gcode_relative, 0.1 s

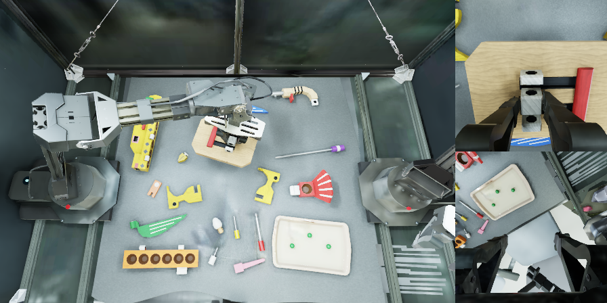R -167 -343 317, -23 18 -95, -58 -81 -1, 60. L 129 21 116, 0 2 -100, 30 95 2, 22. Camera -146 29 828, 32 1 -95, 1 -100 0

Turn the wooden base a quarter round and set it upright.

T2 G91 G1 X-5.7 Y0.4 Z1.9 A0.0 B0.1 C-4.1 S0.0
